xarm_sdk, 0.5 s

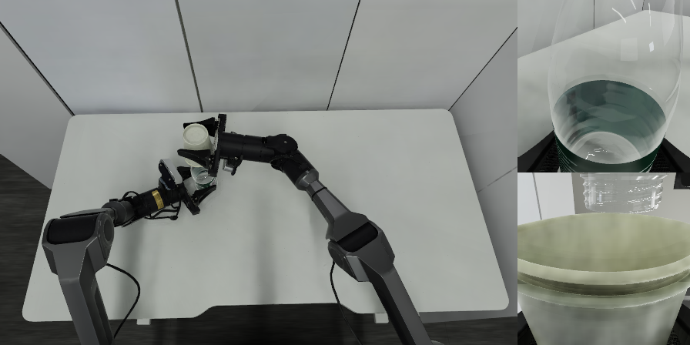R 470 187 240, 10 99 8, -99 11 0, 59. L 461 170 43, 52 -81 -28, -84 -54 2, 61. Camera 73 31 918, 42 -1 -91, 0 -100 1
right.set_servo_cartesian([469.7, 187.0, 239.8, 0.6, 85.2, 84.6])
right.set_gripper_position(507)
left.set_servo_cartesian([461.3, 169.6, 43.2, 175.4, -73.9, -52.8])
left.set_gripper_position(519)

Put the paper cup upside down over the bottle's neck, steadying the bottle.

right.set_servo_cartesian([467.6, 189.3, 171.7, -3.4, 86.7, 81.1])
right.set_gripper_position(503)
left.set_servo_cartesian([461.3, 169.6, 43.2, 175.7, -73.7, -53.1])
left.set_gripper_position(497)
